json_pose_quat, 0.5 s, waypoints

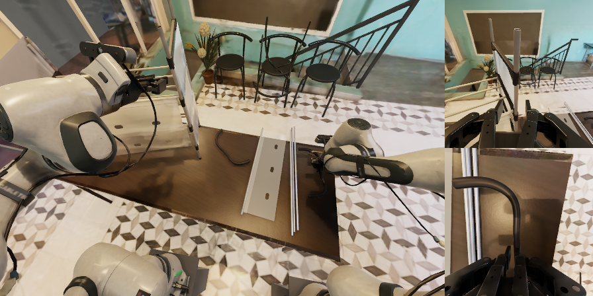R 546 -350 73, 1 1 -100, -1 -100 -1, 13. L 497 296 602, 89 -19 -42, -21 -98 -1, 44. Camera 68 6 912, 54 15 -83, 16 -98 -7
{"right": {"position": [0.546, -0.350, 0.073], "rotation": [0.006, -1.000, 0.004, -0.004], "gripper": 0.013}, "left": {"position": [0.497, 0.296, 0.602], "rotation": [0.055, 0.838, -0.091, 0.535], "gripper": 0.044}}

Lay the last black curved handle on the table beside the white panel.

{"right": {"position": [0.479, -0.146, 0.078], "rotation": [0.000, -0.991, -0.135, 0.002], "gripper": 0.000}, "left": {"gripper": 0.045}}
